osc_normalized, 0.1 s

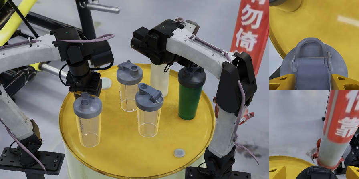R 279 -187 306, 75 -53 -40, -55 -83 7, 60. L 135 127 215, 30 -2 -95, -10 -99 -1, 34. Camera -702 -127 1043, 72 9 -69, 12 -99 0

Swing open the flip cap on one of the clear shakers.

[0.000, 0.000, 0.000, 0.000, 0.000, 0.000, -0.28, -0.007, -0.003, 0.001, 0.000, -0.005, -0.012, -0.29]
